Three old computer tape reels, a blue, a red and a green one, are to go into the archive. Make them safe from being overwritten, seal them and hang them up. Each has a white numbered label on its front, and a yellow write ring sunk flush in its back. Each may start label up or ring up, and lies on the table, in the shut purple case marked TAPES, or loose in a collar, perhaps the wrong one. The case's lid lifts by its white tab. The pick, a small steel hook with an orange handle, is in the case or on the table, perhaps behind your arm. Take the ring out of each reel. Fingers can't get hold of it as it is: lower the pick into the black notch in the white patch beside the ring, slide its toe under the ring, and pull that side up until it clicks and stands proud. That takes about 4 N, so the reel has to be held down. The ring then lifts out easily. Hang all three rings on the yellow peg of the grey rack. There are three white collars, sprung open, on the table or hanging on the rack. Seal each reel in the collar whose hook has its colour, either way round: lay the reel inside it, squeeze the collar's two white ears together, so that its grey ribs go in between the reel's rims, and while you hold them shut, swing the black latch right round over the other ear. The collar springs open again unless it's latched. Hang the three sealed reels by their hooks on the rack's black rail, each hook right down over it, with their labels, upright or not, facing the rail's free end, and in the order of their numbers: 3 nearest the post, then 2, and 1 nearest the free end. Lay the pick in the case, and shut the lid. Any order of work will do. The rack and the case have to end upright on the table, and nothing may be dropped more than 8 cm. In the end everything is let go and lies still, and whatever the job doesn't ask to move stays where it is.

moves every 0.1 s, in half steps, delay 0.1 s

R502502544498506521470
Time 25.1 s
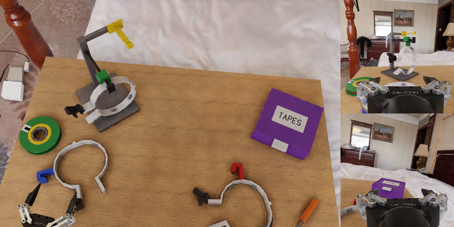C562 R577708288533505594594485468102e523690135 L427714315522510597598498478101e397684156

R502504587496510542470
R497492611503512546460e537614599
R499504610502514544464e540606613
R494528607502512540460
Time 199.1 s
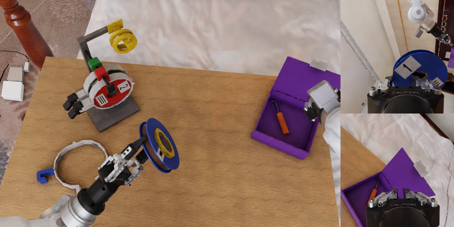C562 R598690370517570570576446536012e613618234 L490662322568452555548586517043e357664263

R530430572478470447500
R532446585475474452493e390408604
R537458597471476457500e372432620
R536470562483488473500
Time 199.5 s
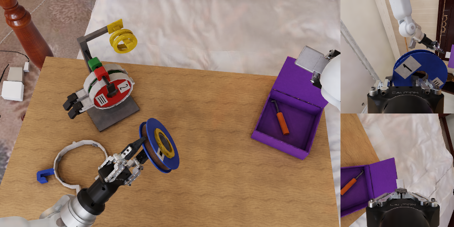C562 R602680385526574562543434562000e598600250 L490662322568452555548586517043e357664263

R525482524498502490500
R512500500
hold
hold
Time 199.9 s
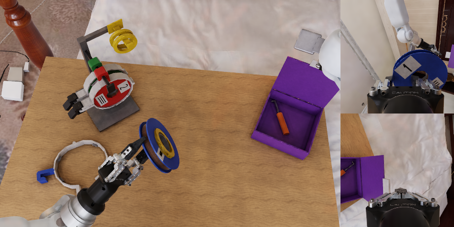C562 R606677391531574559536433565000e589597259 L490662322568452555548586517043e357664263

hold
R507520513
R515538528
R517548535
R519542535
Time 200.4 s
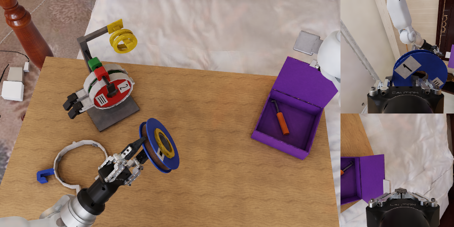C562 R607682394531575559536433565000e588599261 L490662322568452555548586517043e357664263

R501522504
R487508472
R470498449
R462498438e514456457
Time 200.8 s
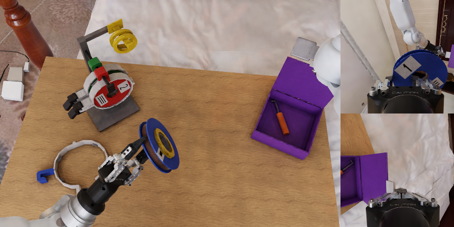C562 R608686393532574559536433565000e589601262 L490662322568452555548586517043e357664263

R469500457e499462474
R473506456
R469508445
R473510456
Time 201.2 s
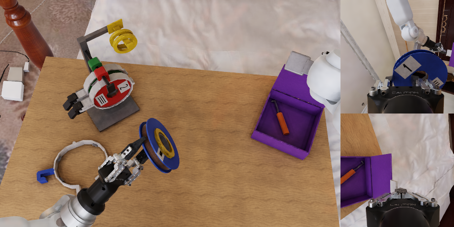C562 R602687383532574559536433564000e591595256 L490662322568452555548586517043e357664263

R474514458e494472481
R472518448e492468477
R476514460
R476522458
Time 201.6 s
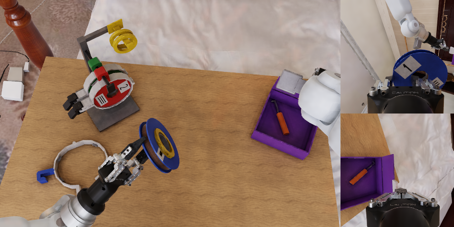C562 R597690374531574559536433565000e591591251 L490662322568452555548586517043e357664263

R476526450e497482484
R476524460e482474493
R479526463
R478532459
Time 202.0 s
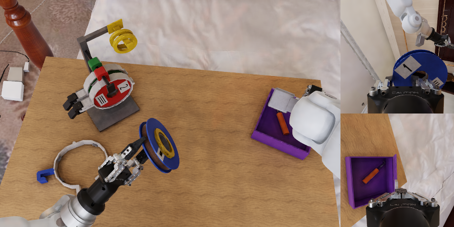C562 R593695366531574559536433565000e590588249 L490662322568452555548586517043e357664263

R481532463e484484501
R479538465e475482509
R481540465
R484536470
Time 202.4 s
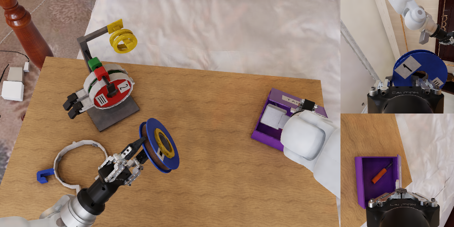C562 R589701359532574560536432564000e588587249 L490662322568452555548586517043e357664263

R484544470e481496518
R484552470e473496528
R487544472
R489548476
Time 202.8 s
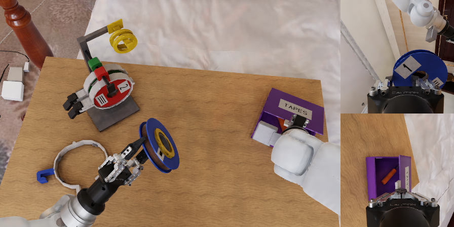C562 R586710353531574559536433565000e586587253 L490662322568452555548586517043e357664263

R489550484e476508533
R486550480e466502535
R493538485
R496534491
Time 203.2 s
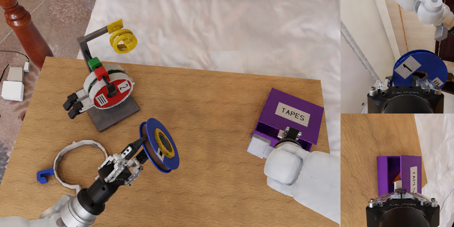C562 R584719350531574559536433565000e582589258 L490662322568452555548586517043e357664263

R494534491
R495524495e475502521
R495518497e470496522
R500514498
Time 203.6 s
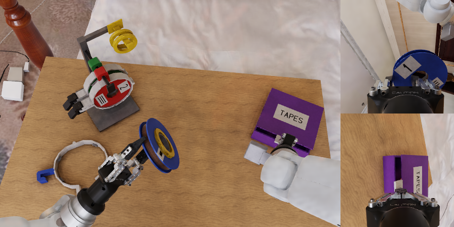C562 R583725349531574559537433565000e580591262 L490662322568452555548586517043e357664263

R500516498
R498514500
R498514500
R498514500e486504513
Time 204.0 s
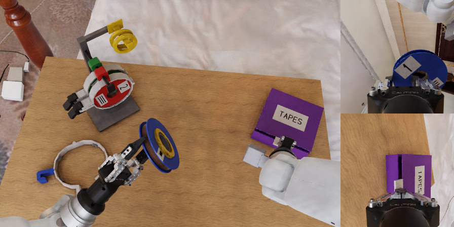C562 R584728348531574559536433565000e578592264 L490662322568452555548586517043e357664263

R496508501e486500511
hold
hold
hold
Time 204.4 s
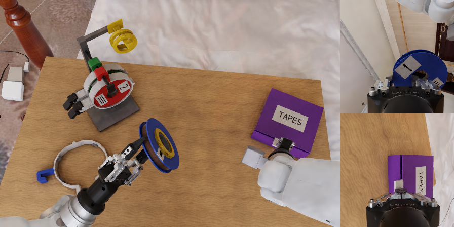C562 R583729348531574559536433565000e577593266 L490662322568452555548586517043e357664263

R500502502
R500506502
R500510502
R500508502
R498508502
R499508504
